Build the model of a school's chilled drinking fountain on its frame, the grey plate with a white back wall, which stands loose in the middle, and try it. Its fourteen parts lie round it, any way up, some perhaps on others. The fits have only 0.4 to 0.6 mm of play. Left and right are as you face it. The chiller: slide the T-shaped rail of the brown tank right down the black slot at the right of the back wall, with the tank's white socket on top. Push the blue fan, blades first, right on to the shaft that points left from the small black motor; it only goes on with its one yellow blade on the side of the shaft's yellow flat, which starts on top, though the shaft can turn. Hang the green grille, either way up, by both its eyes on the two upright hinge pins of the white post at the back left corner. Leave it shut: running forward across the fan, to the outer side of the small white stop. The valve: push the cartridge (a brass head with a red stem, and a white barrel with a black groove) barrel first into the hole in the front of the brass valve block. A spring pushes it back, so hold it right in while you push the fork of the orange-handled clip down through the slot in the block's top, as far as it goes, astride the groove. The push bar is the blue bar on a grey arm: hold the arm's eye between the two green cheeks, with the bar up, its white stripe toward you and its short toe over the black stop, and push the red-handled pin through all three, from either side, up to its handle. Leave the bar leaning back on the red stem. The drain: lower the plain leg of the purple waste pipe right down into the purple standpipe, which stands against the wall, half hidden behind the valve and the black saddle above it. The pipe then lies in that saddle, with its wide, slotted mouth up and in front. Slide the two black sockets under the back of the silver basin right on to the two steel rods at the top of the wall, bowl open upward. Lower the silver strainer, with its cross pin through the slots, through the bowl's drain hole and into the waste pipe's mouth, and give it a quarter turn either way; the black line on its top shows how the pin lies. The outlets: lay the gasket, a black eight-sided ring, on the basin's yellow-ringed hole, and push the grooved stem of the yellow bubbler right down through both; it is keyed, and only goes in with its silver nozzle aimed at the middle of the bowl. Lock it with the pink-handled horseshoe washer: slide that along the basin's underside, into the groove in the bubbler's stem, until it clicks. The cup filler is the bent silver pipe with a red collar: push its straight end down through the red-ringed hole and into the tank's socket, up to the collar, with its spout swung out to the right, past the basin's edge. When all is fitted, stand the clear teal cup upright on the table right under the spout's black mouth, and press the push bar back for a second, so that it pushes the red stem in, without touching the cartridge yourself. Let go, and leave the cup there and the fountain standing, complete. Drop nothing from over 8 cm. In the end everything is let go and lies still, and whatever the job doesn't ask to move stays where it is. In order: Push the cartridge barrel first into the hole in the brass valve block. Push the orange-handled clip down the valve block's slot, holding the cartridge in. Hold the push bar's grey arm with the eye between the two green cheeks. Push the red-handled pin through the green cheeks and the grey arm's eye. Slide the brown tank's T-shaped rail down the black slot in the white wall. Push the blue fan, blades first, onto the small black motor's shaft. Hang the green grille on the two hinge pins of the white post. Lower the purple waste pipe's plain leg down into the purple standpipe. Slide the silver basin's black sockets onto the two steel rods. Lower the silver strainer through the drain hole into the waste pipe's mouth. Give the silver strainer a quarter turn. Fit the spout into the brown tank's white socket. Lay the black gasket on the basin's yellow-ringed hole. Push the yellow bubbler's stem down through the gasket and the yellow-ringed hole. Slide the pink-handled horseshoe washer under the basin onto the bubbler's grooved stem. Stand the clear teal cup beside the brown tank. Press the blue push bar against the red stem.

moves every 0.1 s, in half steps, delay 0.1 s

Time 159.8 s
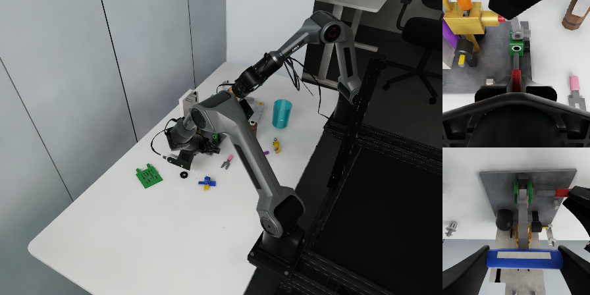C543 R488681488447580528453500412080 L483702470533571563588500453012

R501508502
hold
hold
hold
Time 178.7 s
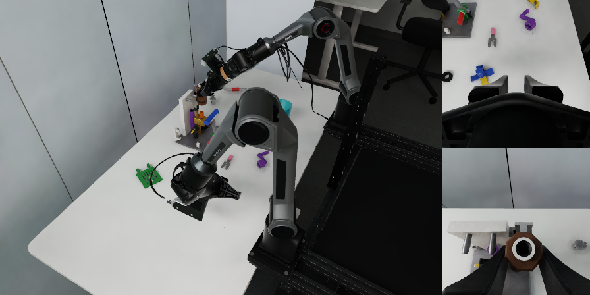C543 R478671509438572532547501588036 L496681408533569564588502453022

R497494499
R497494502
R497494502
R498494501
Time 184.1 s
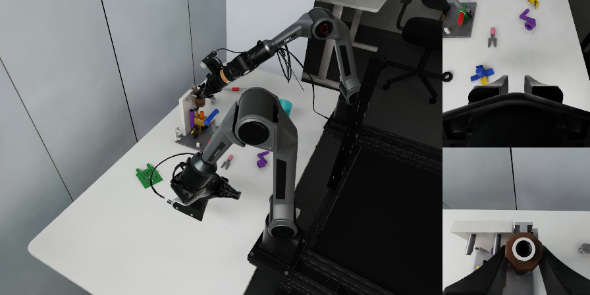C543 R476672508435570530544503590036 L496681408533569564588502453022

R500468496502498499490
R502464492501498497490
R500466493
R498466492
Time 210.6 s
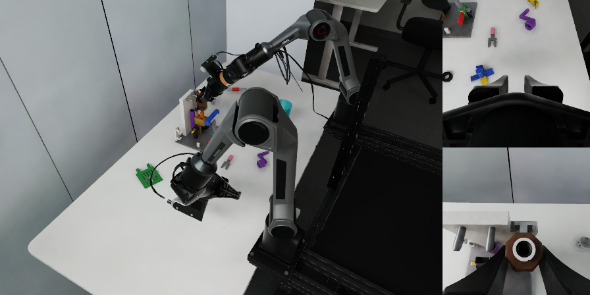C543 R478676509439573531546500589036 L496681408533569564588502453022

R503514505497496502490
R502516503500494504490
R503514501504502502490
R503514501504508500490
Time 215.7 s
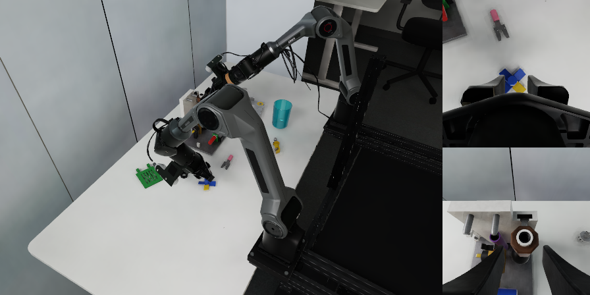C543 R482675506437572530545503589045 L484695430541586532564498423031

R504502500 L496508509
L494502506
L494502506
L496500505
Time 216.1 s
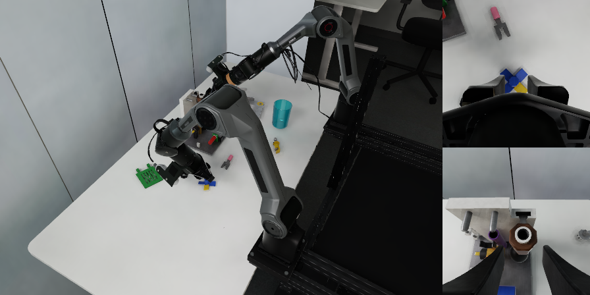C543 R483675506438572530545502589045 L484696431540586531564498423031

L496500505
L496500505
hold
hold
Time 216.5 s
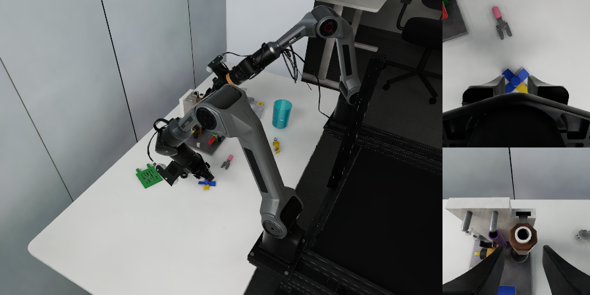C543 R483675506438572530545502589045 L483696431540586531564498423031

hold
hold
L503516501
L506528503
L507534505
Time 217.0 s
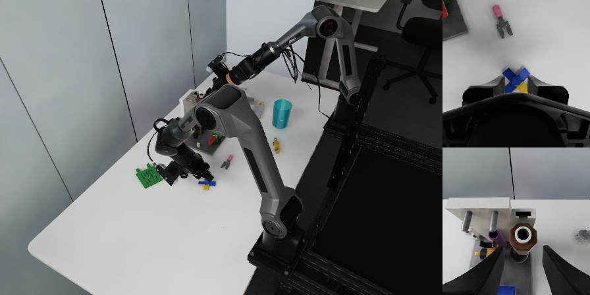C543 R483675506438572530545502589045 L483697432539587530564498423031

L509526504
L511522503
L513520502
L513520502
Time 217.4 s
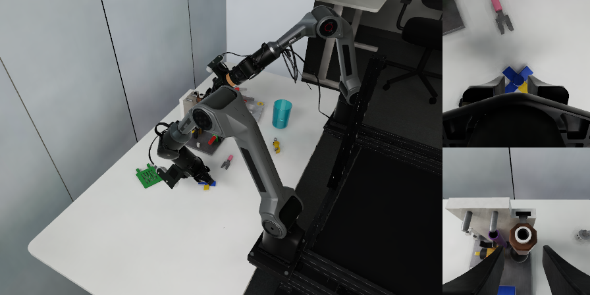C543 R483675506438572530545502589045 L483702432538587530564499423031

L513516502
L513516502
L513516502
L511514503
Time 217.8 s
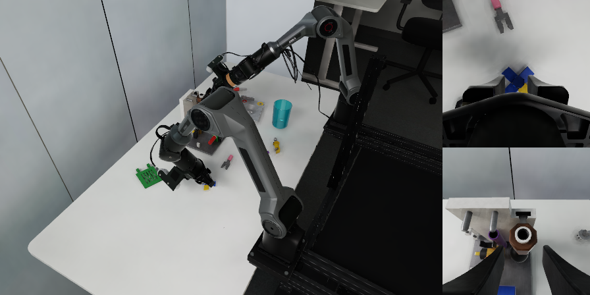C543 R483675506438572530545502589045 L484704433538587530564499423031

L510510501
L509506499
L509502499501500497470
L509502499501500497470
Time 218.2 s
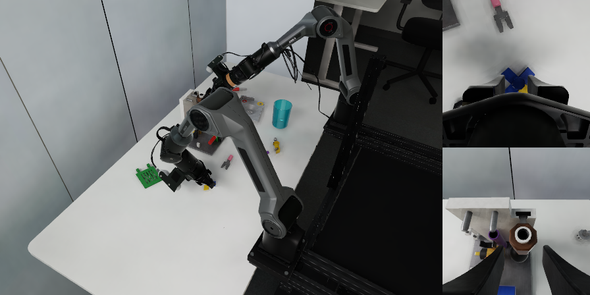C543 R483675506438572530545502589045 L484706433538587530564499423024

L509500499501500497484
L508500498501500497486
L508500498501500497486
L506500499501500497486
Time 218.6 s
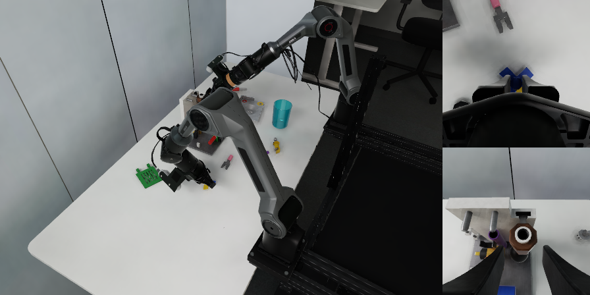C543 R483675506438572530545502589045 L485706433539587530564499423015

L505500497
L503500498
hold
hold
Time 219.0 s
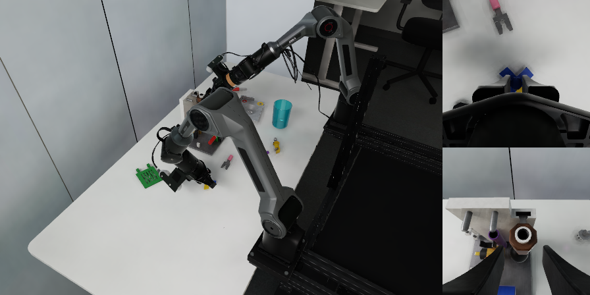C543 R483675506438572530545502589045 L485706433539587531564499423016

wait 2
R508488498497500502500 L502480499
R517476493496498505500 L503460501502502499490
R527466491493496508500 L493436495500506507490
R532462488489494509500 L481418488498510517490
R536466490489488509500 L456434472495522535490
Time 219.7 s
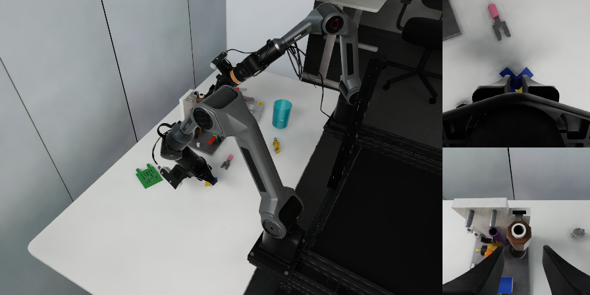C543 R486671506436571529545504589045 L486700433539587530563499422016

R539472491487484510500 L436456458490532550490
R543482494486482508500 L420480454489540560490
R545492494486480508500 L409494456488544567490
R543498494486476508500 L404496466491546568490
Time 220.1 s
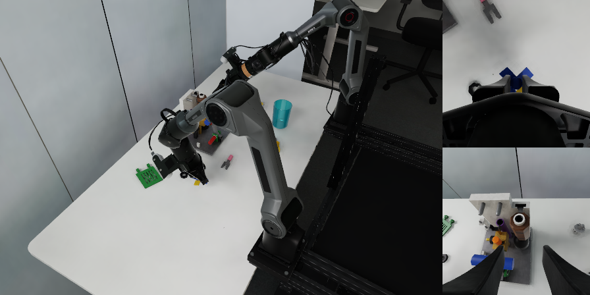C543 R494667504431570519538512592045 L478694425523595520547507412016

R541506490484474509500 L402494474493550567490
R534510487483470510500 L401488486496554565490
R529512483484468512500 L401484493495556563490
R522514482486470515500 L404478505497558562490
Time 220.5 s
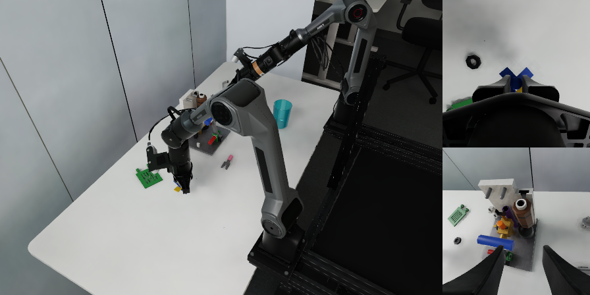C543 R501668504427568504524521595045 L465696419496599512519513403016

R517512481485472518500 L408474512499560561490
R509508483485476522500 L414470523499562558490
R504508486486480524500 L419468529500564556490
R498512489486484524500 L427466538501564553490
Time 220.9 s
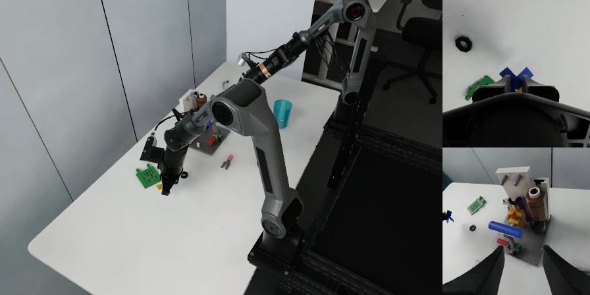C543 R505671501423562487507529596045 L453695419473595514482510402016

R494514494489486525500 L436466545502566552490
R490516499491492524500 L446470550501568550490
R488520503494494525500 L453472555502568547490
R488530503496498521500 L464474561501568546490
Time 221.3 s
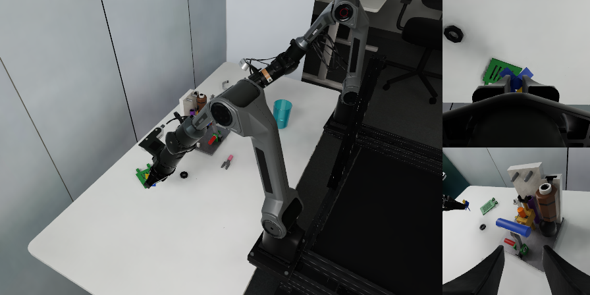C543 R505674499418553477496534594045 L445692425458587527447501415016

R488538503498500517500 L473476565503570545490
R489540502499502510500 L484478567505570544490
R492538502500504507500 L492478570504570542490
R495522503 L501480573505572541490
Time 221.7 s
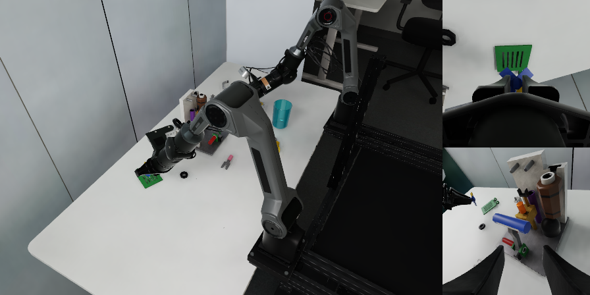C543 R504681498416548475492535593045 L442691433454578543421486441016

R495508503 L508480577508572542490
R494500501 L516480579512572540490
R496498500 L524480581514572540490
R497498502 L532480583517572541490
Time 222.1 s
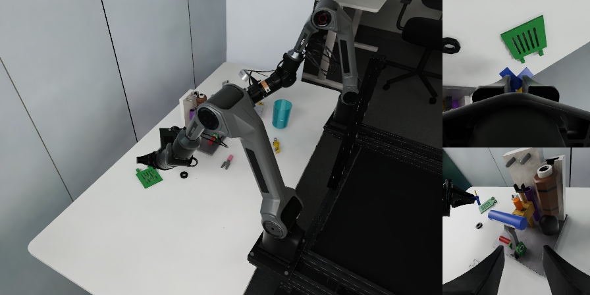C543 R504684498415547476493534594045 L445693443462569561408471475016

R497498502 L539482586519572540490
R497498502 L543484586522570538490
L549486585524568537490
L552488581527564535490
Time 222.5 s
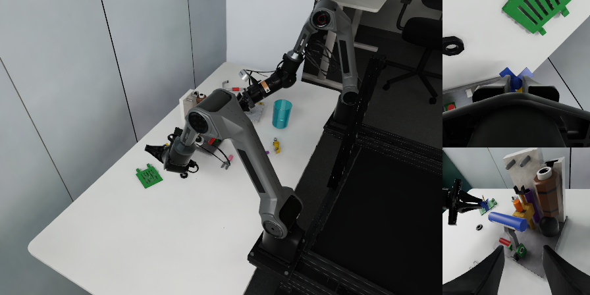C543 R503683498414546476493535593045 L452694453477559578411455508016

L554490577528560532490
L550490573528552528490
L547492568526544524490
L537492559523536519490
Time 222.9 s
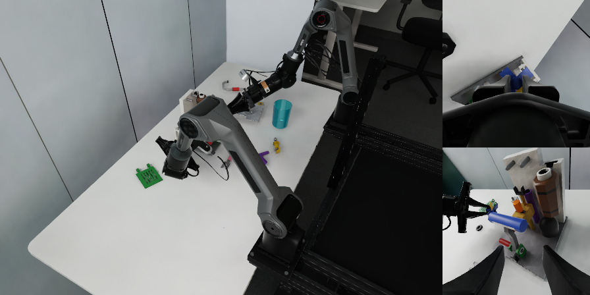C543 R503683498414545477493535593045 L460697463495548588424441528016

L530492555521530516490
L519492549519526512490
L515492545518522510490
L505490541516516507490
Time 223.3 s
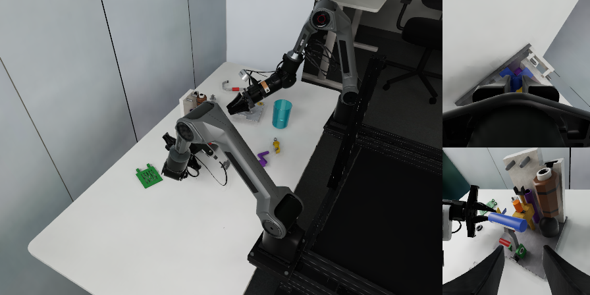C543 R503683498414545477493535593045 L464699470504542591432434533016

L499488538513512506490
L499482533512510505490
L501480530511508503490
L507478531510506501490
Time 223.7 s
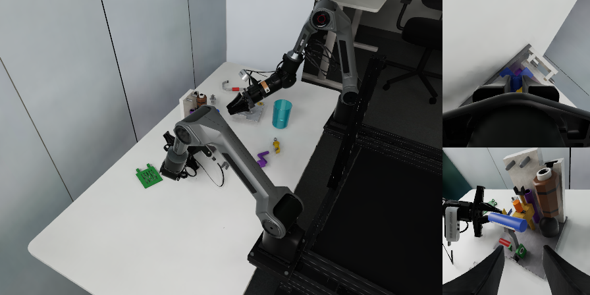C543 R503683498414545477493535593045 L464702474508539592436431535016

L513476534510506501490
L515476533510506501490
L515476530510506501490
L515474530510506501490
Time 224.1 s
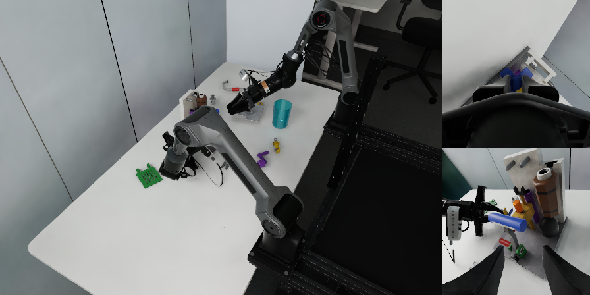C543 R503683498414545477493535593045 L463702474507539592436431535015

L516474532510508501490
L515474530510508501490
L518474531510508501490
L518476527510508501490
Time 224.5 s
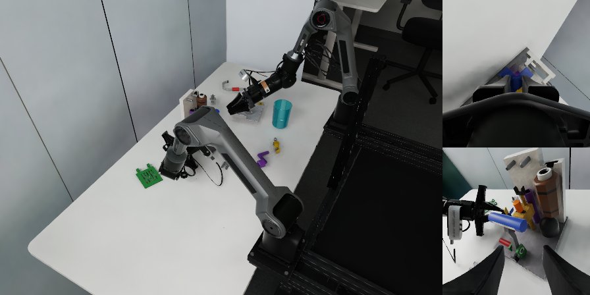C543 R503683498414545477493535593045 L463702475507539592436431534015

L519478521507506500490
L518480515507506500490
L516482512506506499490
L515484510506506499490
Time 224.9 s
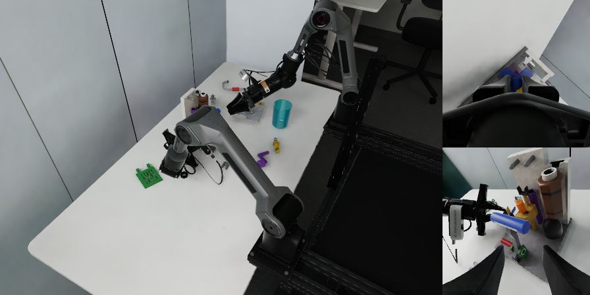C543 R503683498414545477493535593045 L463701477507539592437430534015

L512484509506504499490
L506490503
L474510483494494501490
L470512480494492501490
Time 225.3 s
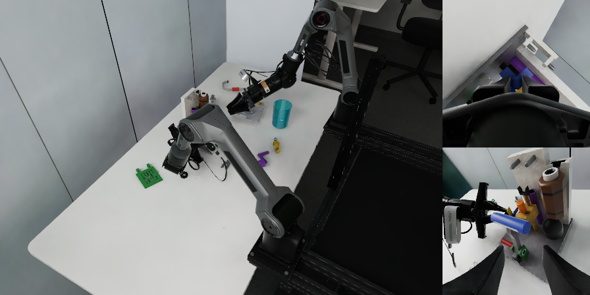C543 R503683498414545477493535593045 L469698481513533593438429534016

L474512483494492501490
L478510485494492501490
L484510488494494501490
L492510493
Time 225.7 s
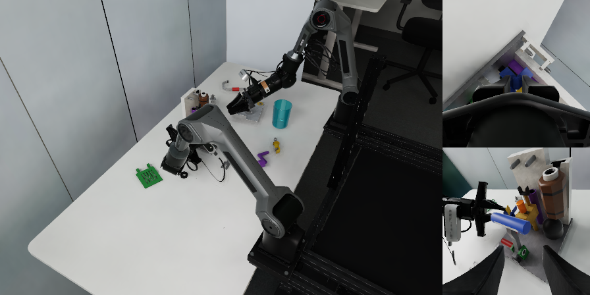C543 R503683498414545477493535593045 L467698479511534593438429534016

L497508495
L501506497
L502504499
hold
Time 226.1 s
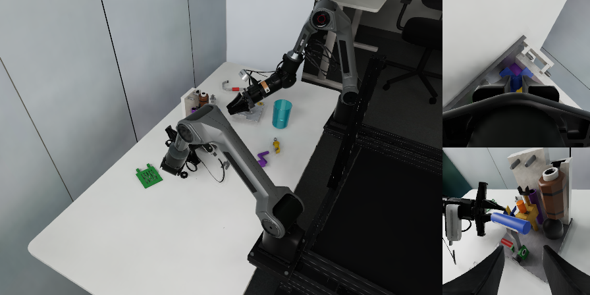C543 R503683498414545477493535593045 L466699479510536593438430534016

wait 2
L503500505502502499490
L504498511502506499490
L504498514502508499490
L505498516502510499490
L506500515502508499490
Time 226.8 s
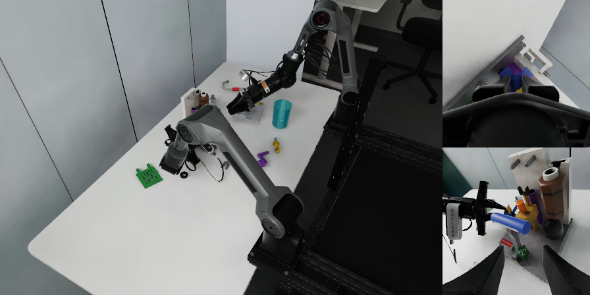C543 R503683498414545477493535593045 L466698480511536593438430535016

L510502513
L509502511
L510502508
L507500508
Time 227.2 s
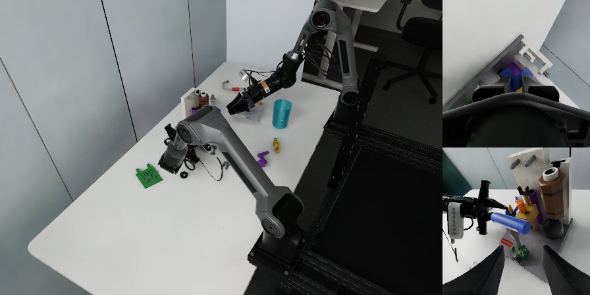C543 R503683498414545477493535593045 L466699481513535593439430535016

L507500508
L506500506
L506502506
L507500505
L507500505
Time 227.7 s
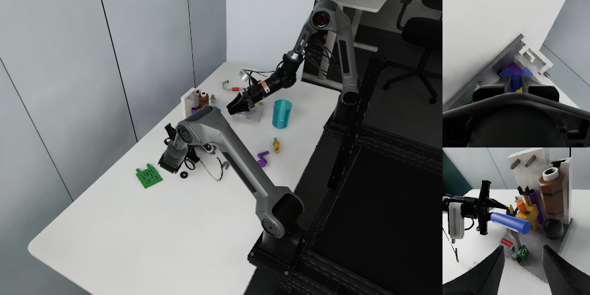C543 R503683498414545477493535593045 L466699481513535593439430536016

L507498505
L505498504
L505498504
L503498505
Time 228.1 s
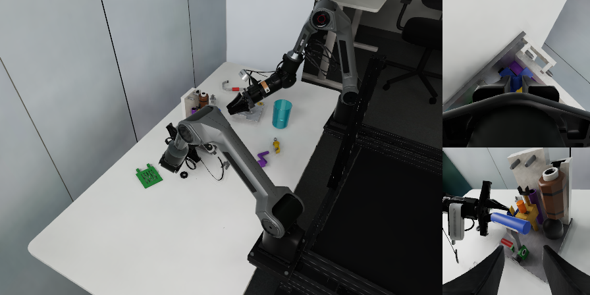C543 R503683498414545477493535593045 L467699482514535592439430536016

L502498508
L502498511
L500500507
L498502504
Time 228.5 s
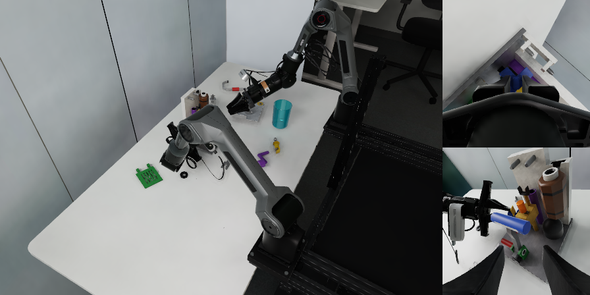C543 R503683498414545477493535593045 L468699483515535592439429537016

L496500500
L496500500
L496500500
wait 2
L502500508
L505500513
L504500514
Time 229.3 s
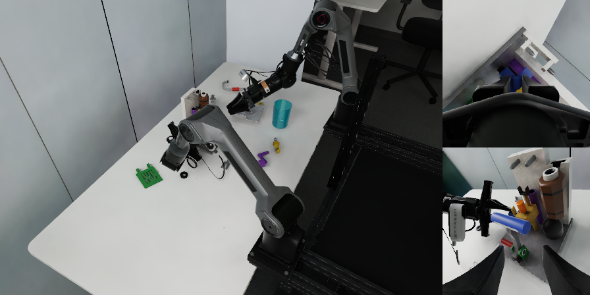C543 R503683498414545477493535593045 L468699484515535593439430536016

L501500509
hold
L502500503502500499490
L506498506
L506496506503502501490
L510496508
L508496507
L508496507
L503498505
L498500501500500500490
L496500500
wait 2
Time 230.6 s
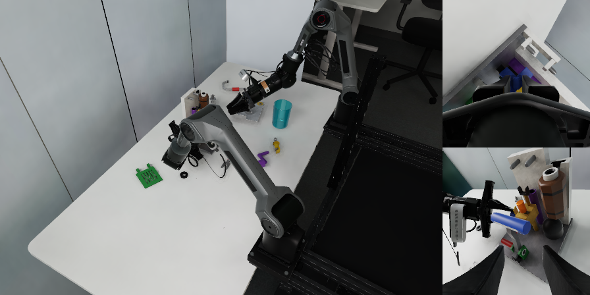C543 R503683498414545477493535593045 L469699485515535593439430536016

hold
hold
L498498501501500502514
L498498501501500502510
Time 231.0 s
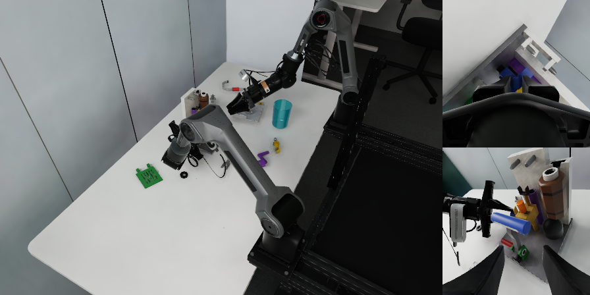C543 R503683498414545477493535593045 L469699485515535593439430536016

L498500501501500502507
hold
hold
hold
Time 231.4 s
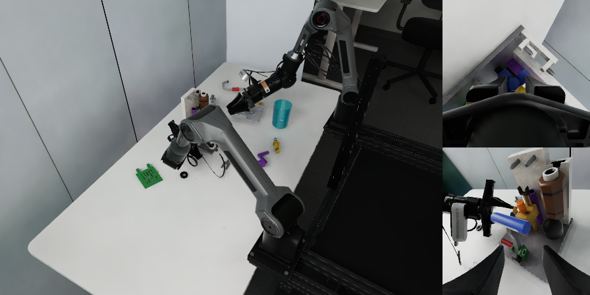C543 R503683498414545477493535593045 L468698485515534593439429536025

hold
R515494478491502496500 L498492485
R529486458481506495500 L496486473
R540476437470512492500 L494480457
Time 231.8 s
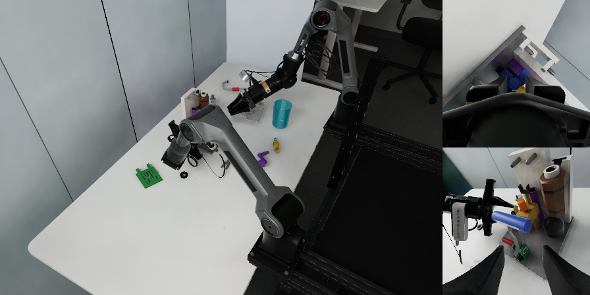C543 R505684497415546476494537593045 L469699485515535593439430536025

R541468427464516491500 L491472445
R540464421454522490500 L484466449502498503500
R538466418449526488500 L476464456500492504500
R533470418442530488500 L455458466495480507500
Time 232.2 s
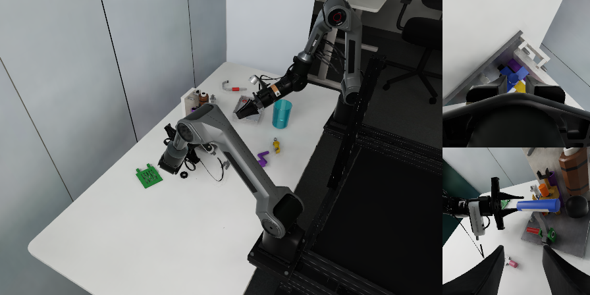C543 R512679484415546474504555583045 L466696477512536593438430535025

R531470419438532485500 L435456473492470510500
R532470432441528486500 L412456477485456511500
R536468442446526487500 L399458478483448510500
R539468459458520488500 L396462473481442507508
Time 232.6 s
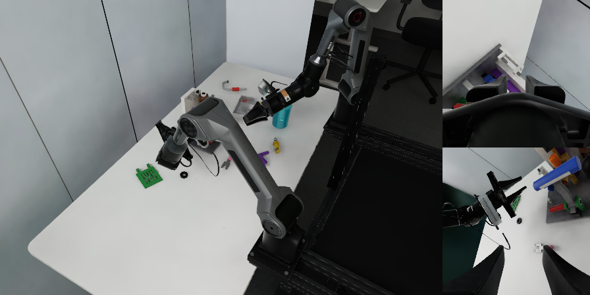C543 R517674470414544473520577560045 L455689473494541591437428528025

R542468469465516488500 L398466469479442503508
R540472481473510490500 L410472465480442498513
R537476488480506493500 L418476462480442493509
R523486496488504495500 L424478461481444488513
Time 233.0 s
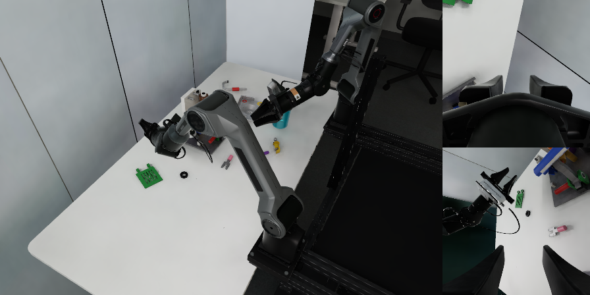C543 R523669465414543472529586543045 L439686467465552578431430515038

R512494497494502497500 L430480460482444485509
R504498500 L440486456483446480514
L449492453485446474510
L460498452487448470513
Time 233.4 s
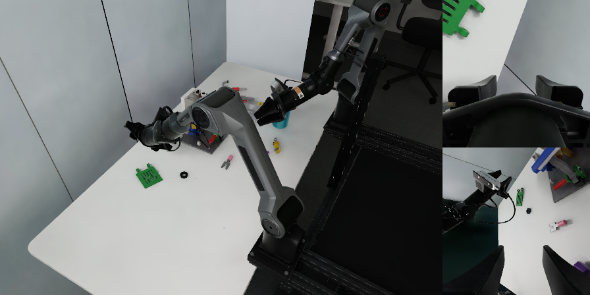C543 R525668465414543472531587539045 L427685460449564557422437500055

L467500452489448469509
L475502457490452467513
L483506459489454465509
L492514463490458464513
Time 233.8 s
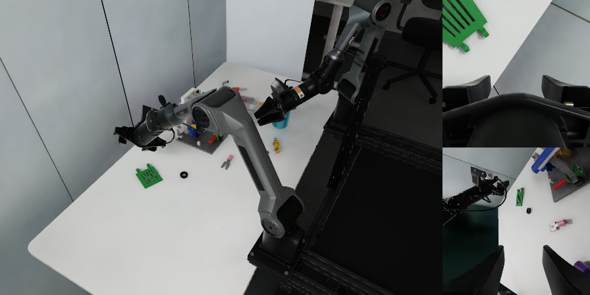C543 R526668465414543472531587539045 L422685452447576537416450480072

L497516463490460464509
L502516468492462463506
L506512471492464463500
L511510475495468464500
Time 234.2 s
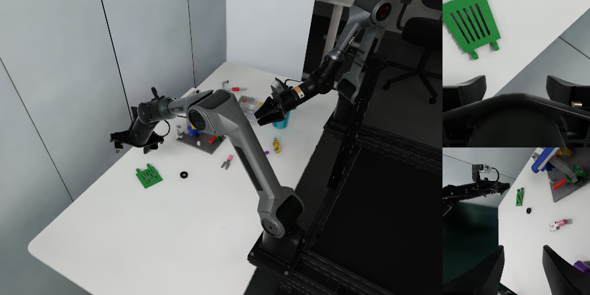C543 R526668465414543472531587539045 L422688448457588521413466464083

L516510479495470464500
L521512485496474461500
L526514489496476461500
L533526492493480460500
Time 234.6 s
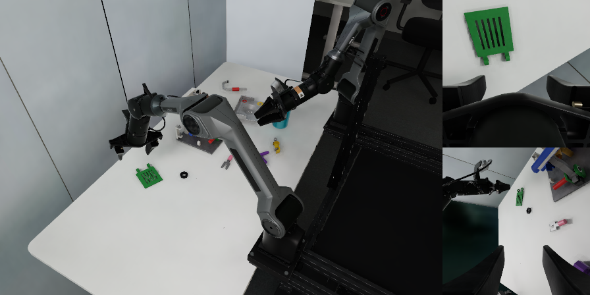C543 R526668465414543472531587539045 L425690446473595513414482451084

L536536495493484460500
L533542492493490469500
L526544489494494478500
L513532490495496487500
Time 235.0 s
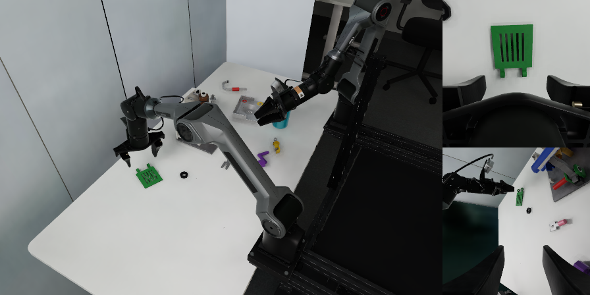C543 R526668465414543472531587539045 L431696445492599508416498445084

L505520493496498493500
L499508494
L499500494
L497496495
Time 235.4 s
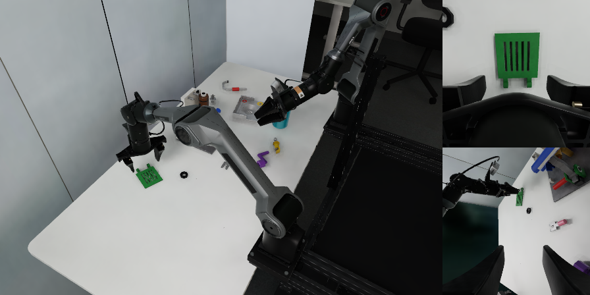C543 R526668465414543472531587539045 L432700445496600506417500445084

L495496496
L497496495
L497496495
L497496495
L498496497
L499496498
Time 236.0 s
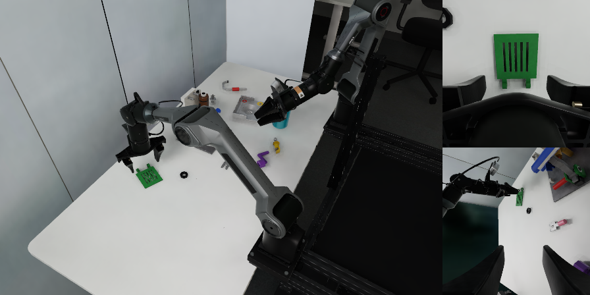C543 R526668465414543472531587539045 L432700444496600506417500444084

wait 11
L498518501
L497530502
L498540504
L497540502
